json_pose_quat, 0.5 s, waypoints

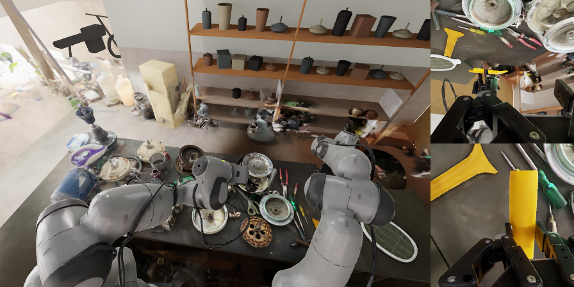R 515 -568 159, -26 15 -95, 48 88 0, 32. L 417 -153 359, 34 -63 -70, 88 47 0, 71. Camera -101 -4 1111, 71 2 -71, 3 -100 0
{"right": {"position": [0.515, -0.568, 0.159], "rotation": [0.146, -0.243, -0.958, -0.039], "gripper": 0.032}, "left": {"position": [0.417, -0.153, 0.359], "rotation": [0.331, 0.473, 0.792, -0.198], "gripper": 0.071}}

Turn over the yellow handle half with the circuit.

{"right": {"position": [0.489, -0.535, 0.194], "rotation": [0.188, -0.372, -0.906, -0.078], "gripper": 0.000}, "left": {"position": [0.418, -0.230, 0.345], "rotation": [0.347, 0.497, 0.762, -0.227], "gripper": 0.070}}
